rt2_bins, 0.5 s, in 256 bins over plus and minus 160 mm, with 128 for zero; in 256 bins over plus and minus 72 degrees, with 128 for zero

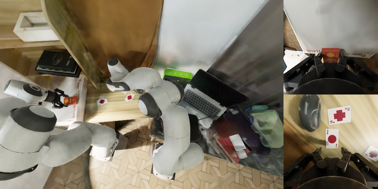R 448 263 46, 0 0 -100, -92 39 0, 73. L 169 563 169, 17 -39 -90, 91 41 0, 60. Camera -3 -39 1055, 37 9 -92, 25 -97 1

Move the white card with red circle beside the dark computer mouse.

0 127 129 110 128 128 128 36 128 127 128 128 128 128 159
